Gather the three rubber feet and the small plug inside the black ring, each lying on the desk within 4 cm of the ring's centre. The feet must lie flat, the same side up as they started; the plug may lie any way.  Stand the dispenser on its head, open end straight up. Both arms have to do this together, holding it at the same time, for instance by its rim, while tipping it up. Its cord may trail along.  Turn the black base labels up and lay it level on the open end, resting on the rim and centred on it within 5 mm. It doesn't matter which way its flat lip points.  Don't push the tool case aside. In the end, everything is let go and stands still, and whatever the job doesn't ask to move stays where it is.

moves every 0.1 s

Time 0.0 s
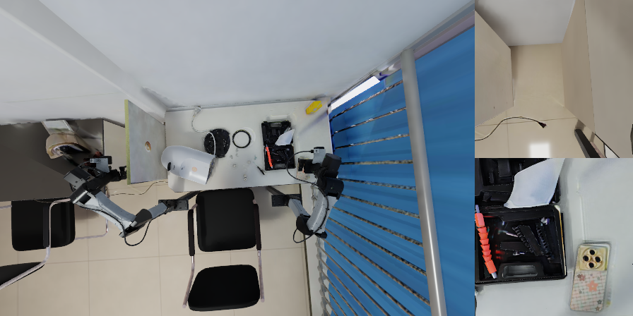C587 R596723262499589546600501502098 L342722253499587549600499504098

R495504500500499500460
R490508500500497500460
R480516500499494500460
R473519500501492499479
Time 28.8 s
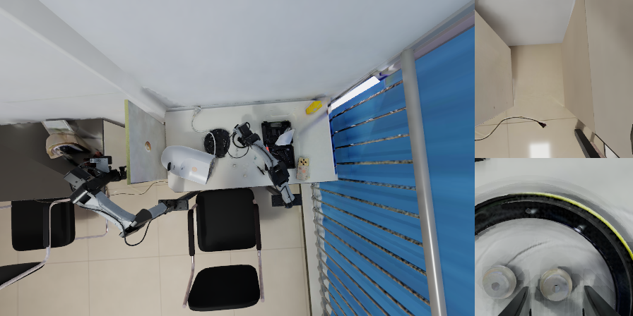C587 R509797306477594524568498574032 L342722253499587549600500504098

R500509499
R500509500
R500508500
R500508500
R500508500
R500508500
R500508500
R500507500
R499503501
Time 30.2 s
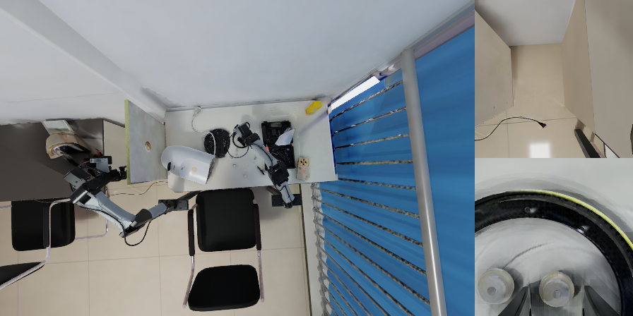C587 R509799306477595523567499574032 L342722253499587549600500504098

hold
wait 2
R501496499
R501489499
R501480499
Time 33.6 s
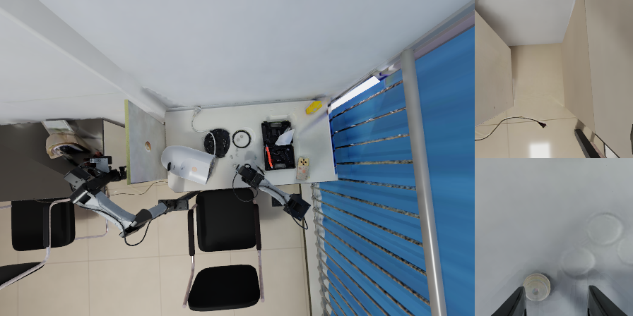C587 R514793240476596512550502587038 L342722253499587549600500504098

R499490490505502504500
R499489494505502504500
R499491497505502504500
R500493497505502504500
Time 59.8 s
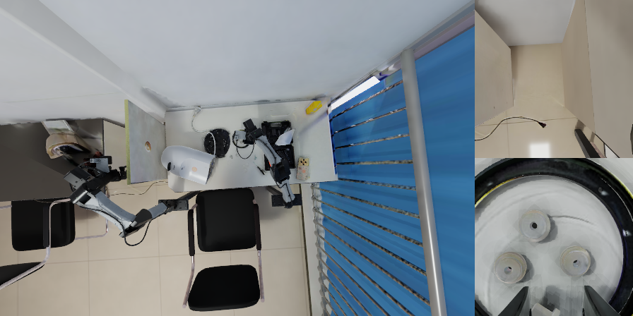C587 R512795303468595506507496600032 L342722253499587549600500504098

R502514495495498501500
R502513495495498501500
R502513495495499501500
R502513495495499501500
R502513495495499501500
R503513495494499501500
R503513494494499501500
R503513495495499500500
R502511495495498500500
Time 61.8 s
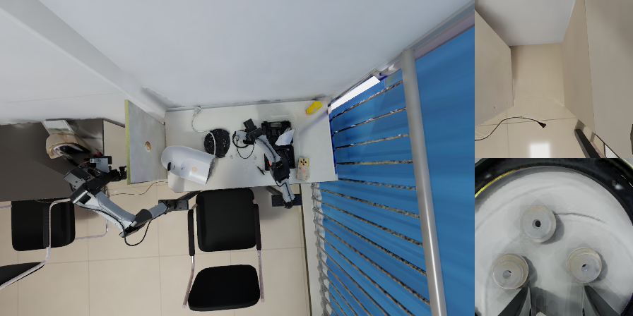C587 R513799302467595502506500600032 L342722253499587549600500504098

hold
R500494499 L499494500502500500460
R500488499 L498488500504500501460
R500478500 L498475499509499502465
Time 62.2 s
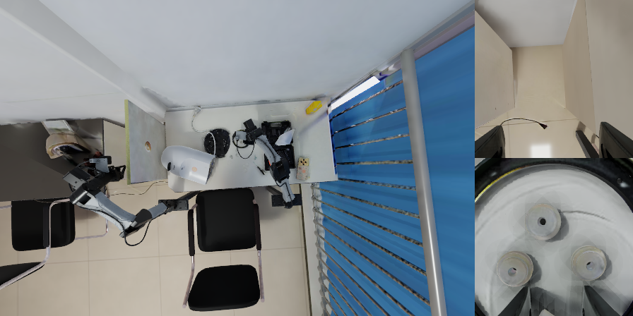C587 R513798302468595501506501600032 L342720253497586550600501504055

R499469502 L498464498513499503485
R499462502 L501449496518501505493
R500460500 L507438494522502507500
R501467498499500501512 L516438493522505508500
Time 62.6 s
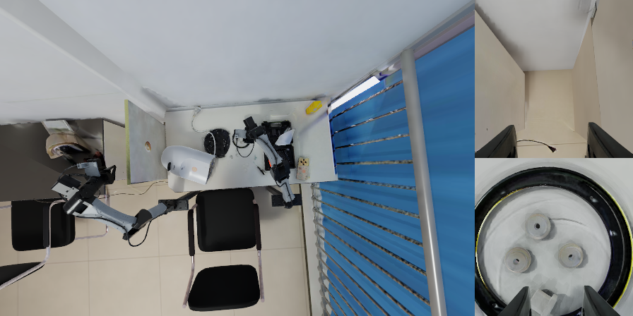C587 R512788304467594503506499600035 L340706252491576564600506507045

R501475496498500501512 L524444493519507508500
R500481495498500501506 L527450494517508507500
R500487496 L519467497511506505500
R497488496499501503500 L523473497509507505500
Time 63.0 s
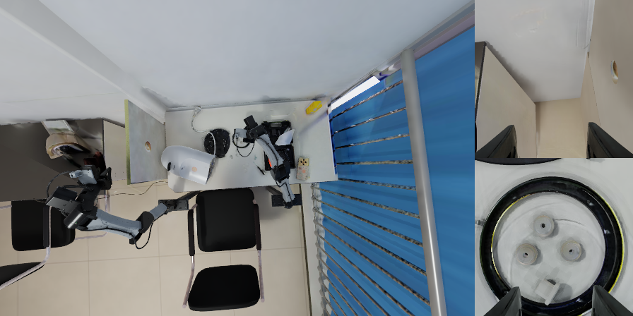C587 R512784303466594501506501600044 L346692251489564576599513504045

R494487496499502504500 L529474497509508506500
R492484496500503506500 L536468497510510508500
R493485496500503505500 L531471497509509507500
R491482495501503507500 L535476497508509507500
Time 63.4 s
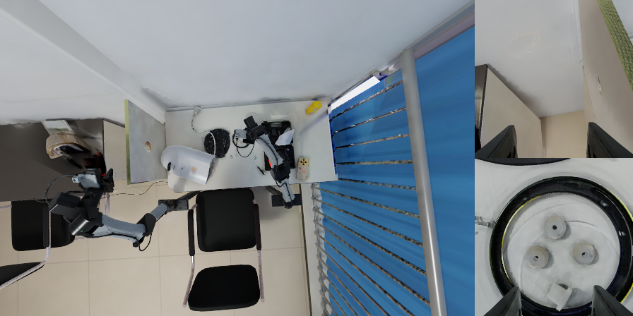C587 R511785301465593497507505600044 L354684250490557582598520498045

R487475498503504509500 L538485498505510506500
R484471497503505511500 L544487499504512507500
R485470501505504510500 L529489499503507506500
R484471499504504510500 L526496499502505505500
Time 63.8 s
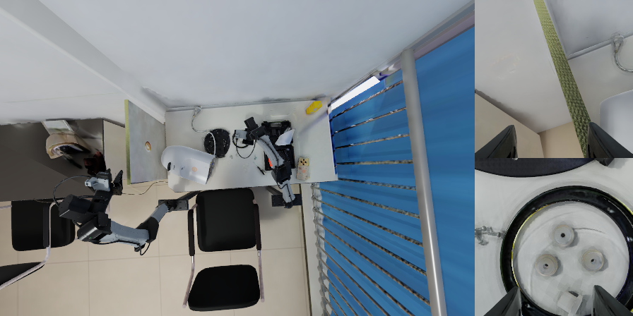C587 R510785299460591497510507599044 L369680249499554584595526485045

R483473498504504511500 L528502499500505505500
R482475494503504512500 L536504499500507506500
R483475496504504510500 L523499499502504506500
R481473496505503511500 L519503498502502507500
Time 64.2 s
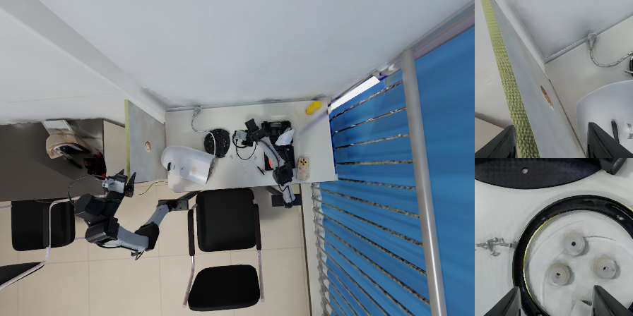C587 R508785297454589497513510599044 L382683247507555583591529472045

R480473496505504512500 L519509500500503507500
R480474492504504513500 L529514500499506508500
R481474496504503511500 L517507501501502507500
R480474497505503512500 L515508501502501507500
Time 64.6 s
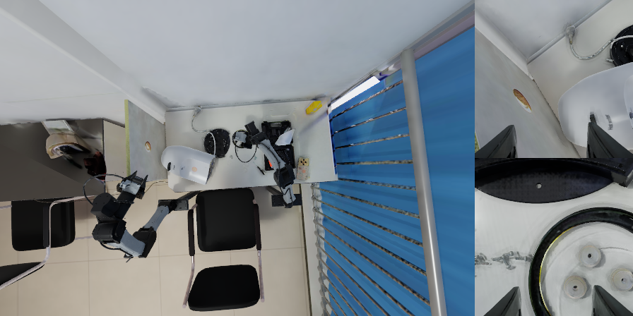C587 R505784294448586498516512598044 L393688245514560579585534460045

R480474496505504513500 L516511501503501508500
R480475492504504513500 L525517499502505509500
R481473496505503512500 L515510501503501507500
R479472497506503512500 L513508503505500507500
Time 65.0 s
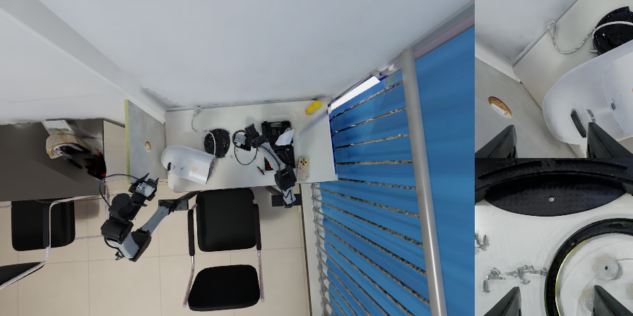C587 R503785291443582499518514597044 L402695242517563576577539449045

R480473496506504513500 L517511503505501508500
R480474493505505513500 L526518501504505509500
R481473497506504512500 L516510503505501507500
R480471498507504512500 L515509504506499507500
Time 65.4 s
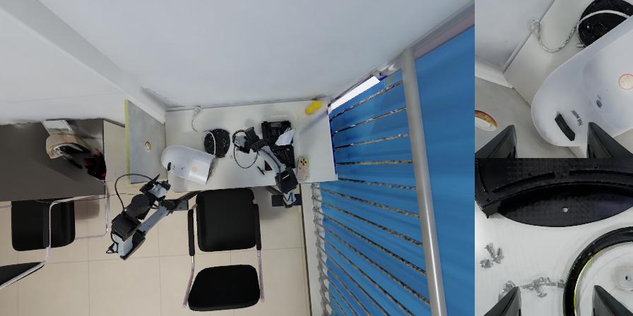C587 R500785287438578501521516597044 L411702240519566573566546441045

R480471498507504513500 L519510503507500507500
R480472495506504514500 L528516500506504509500
R482472498506503512500 L518511504506501506500
R481470499507504512500 L518509504506500506500
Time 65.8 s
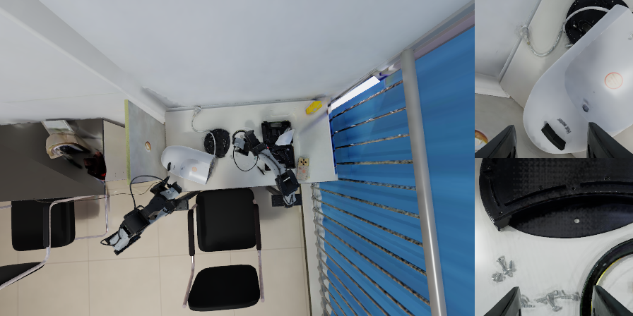C587 R498785284433574503523517596044 L419709237520567572555553436045

R481469499507505513500 L523511503506501507500
R481469496507505514500 L531517499506504509500
R482470498507504512500 L523513502505501507500
R481469500507504513500 L522515503505500508500
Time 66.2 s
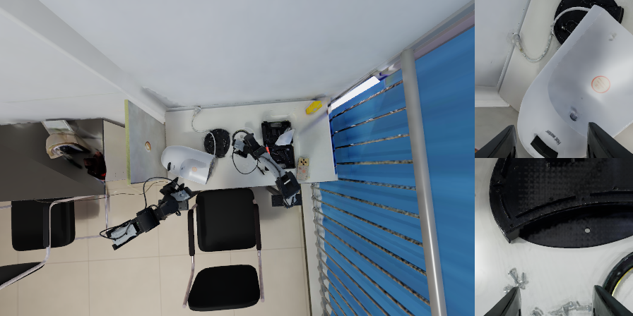C587 R496784282429570507526517595044 L428715235519568571544559432045

R481468500508504513500 L525515501505500508500
R482468497507505514500 L529519497505503509500
R483468499507504512500 L522514500505501507500
R482468500507504513500 L520517500505500508500
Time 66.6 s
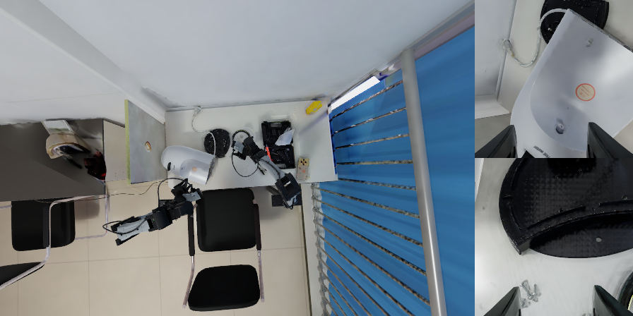C587 R493784279425565510529518594044 L437722233516570570532563430045

R482468500508505514500 L522518499505500509500
R482470497507505514500 L528525496504502512500
R484470498507504513500 L521519499503501509500
R483469501507504513500 L518521500503500510500
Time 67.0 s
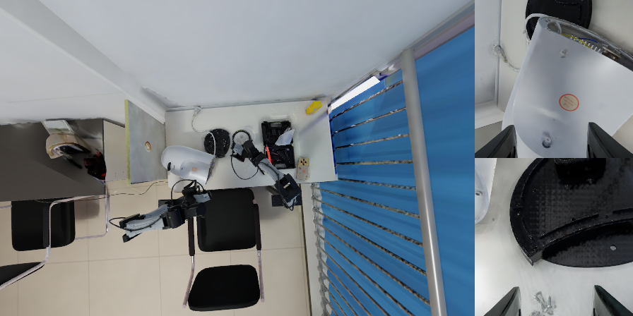C587 R491784277421560512530521593044 L445730230511572569521566428045

R483469500507505514500 L518522500503500510500
R482470498507506515500 L523530498502501513500
R484470499507505513500 L517524500502500511500
R484470501507505514500 L514525501502499511500
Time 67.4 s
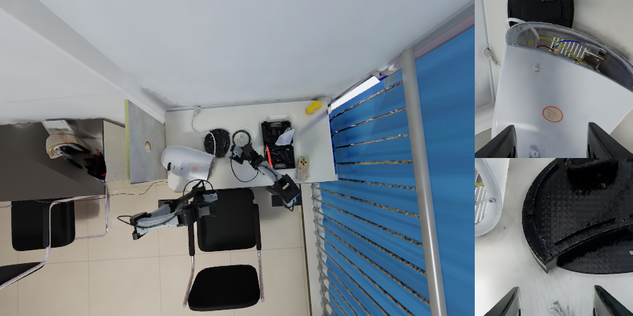C587 R488785273417555514531524592044 L452739229504575567510566426045

R484469503508506514500 L513526501501499512500
R484473500507507515500 L516533499500499515500
R482476497506507515500 L516538498500500516500
R481478498505507515500 L514536497500500516500
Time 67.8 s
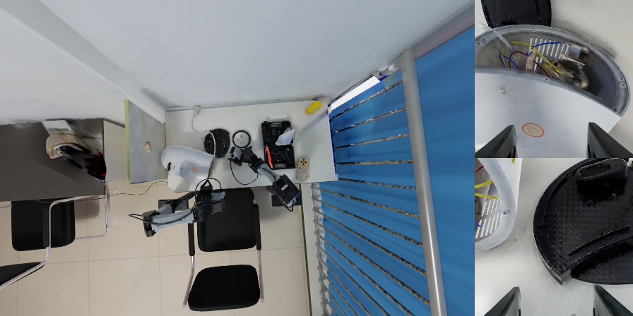C587 R485784270414548517532526591044 L457752228492576564499564423045

R482481499505507516500 L511535497500500515500
R486483503505506513500 L507522498501500510500
R488489501503506512500 L505524498501500510500
R487489500502507512500 L504527498500500511500
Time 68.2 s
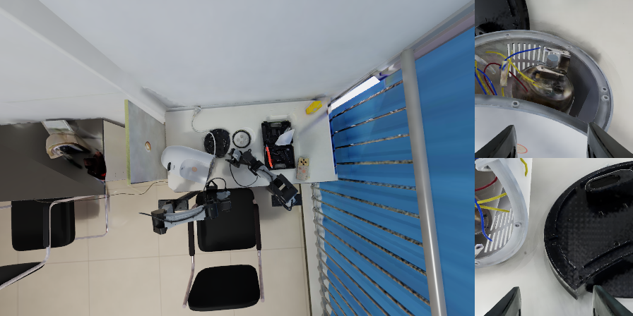C587 R482784269411540519533529590044 L460762227483576562490562422045

R486490497502507513500 L504537497500500515500
R487489498502506511500 L503531498500500512500
R488487500503506511500 L501530498500501511500
R488485501503506512500 L498530499500501511500
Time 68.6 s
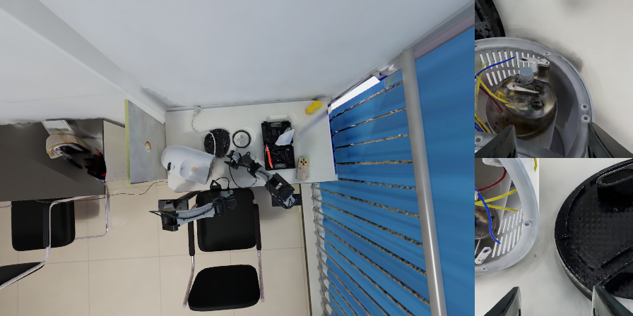C587 R480786266409536520533533589044 L461773226473575561482558421045

R488487500503506512500 L496537499499501513500
R490488499502505510500 L494532498500501513500
R489486501502505510500 L490527500500501511500
R488483503503505510500 L488522501500501509500
